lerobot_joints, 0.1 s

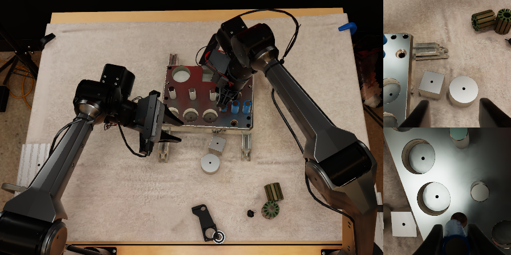R joints 30 120 -114 81 -15 -44, 395 -18 140, -2 29 -96, 92 -37 -14, 18. L joints -13 90 -66 64 49 73, 286 91 181, -9 -76 -65, -99 11 1, 34. Camera -22 7 992, 36 6 -93, 1 -100 -6
{"right_j1.pos": 29.9, "right_j2.pos": 119.6, "right_j3.pos": -113.9, "right_j4.pos": 81.3, "right_j5.pos": -15.4, "right_j6.pos": -44.1, "right_grip.pos": 18, "left_j1.pos": -13.4, "left_j2.pos": 89.8, "left_j3.pos": -65.6, "left_j4.pos": 63.7, "left_j5.pos": 49.0, "left_j6.pos": 73.3, "left_grip.pos": 35}

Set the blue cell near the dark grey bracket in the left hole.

{"right_j1.pos": 30.4, "right_j2.pos": 121.8, "right_j3.pos": -116.5, "right_j4.pos": 83.4, "right_j5.pos": -14.0, "right_j6.pos": -43.0, "right_grip.pos": 0, "left_j1.pos": -13.4, "left_j2.pos": 89.8, "left_j3.pos": -65.6, "left_j4.pos": 63.7, "left_j5.pos": 49.0, "left_j6.pos": 73.3, "left_grip.pos": 36}
